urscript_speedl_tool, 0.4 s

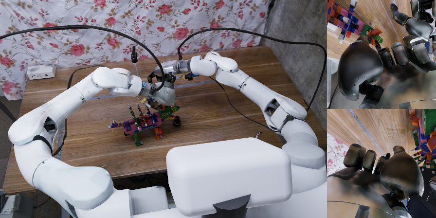R -37 867 803, -38 90 -23, 67 10 -74, 19, tips 3 -157 237, 4 -182 237, 9 -149 145, 31 -152 139, 49 -153 126. L -1 868 696, -9 94 34, 94 -4 34, 7, tips -28 162 221, -28 179 219, -17 158 128, 3 162 122, 21 171 111. Camera 1060, 0 78 62, 100 0 0

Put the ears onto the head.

speedl(in_tool([0.000, 0.000, 0.000, 0.00, 0.00, 0.00]), a=5) # right
rq_move(198) # right
set_thumb([0.000, 0.000, 0.000]) # right
set_index([0.000, 0.000, 0.000]) # right
set_middle([0.000, 0.000, 0.000]) # right
set_ring([0.000, 0.000, 0.000]) # right
set_little([0.000, 0.000, 0.000]) # right
speedl(in_tool([-0.007, -0.001, 0.020, 0.00, 0.00, 0.00]), a=5) # left
rq_move(255) # left
set_thumb([0.000, 0.000, 0.000]) # left
set_index([0.000, 0.000, 0.000]) # left
set_middle([0.000, 0.000, 0.000]) # left
set_ring([0.000, 0.000, 0.000]) # left
set_little([0.000, 0.000, 0.000]) # left
